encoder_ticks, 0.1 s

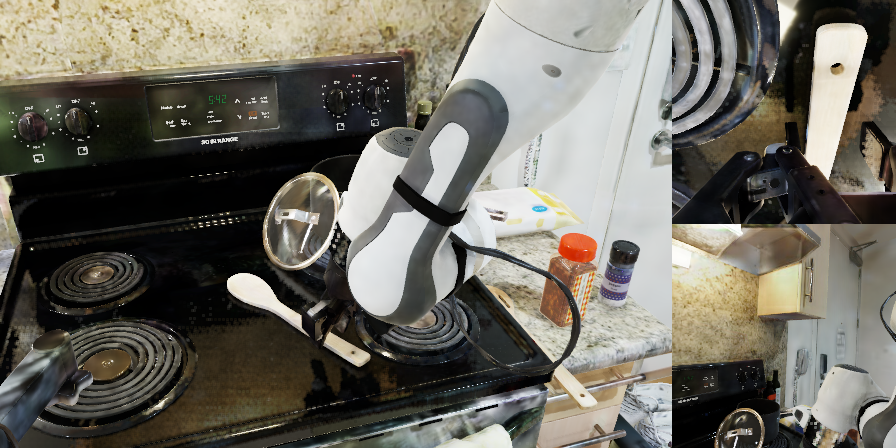R joints 18 10 -2 -150 1 181 2, 499 141 12, 33 9 -94, -25 97 0, 45. Camera -101 497 574, 75 -46 -48, -52 -85 0
2258,2162,2021,339,2056,4107,2068,45

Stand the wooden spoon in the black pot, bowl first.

2241,2167,2039,334,2067,4134,2057,46
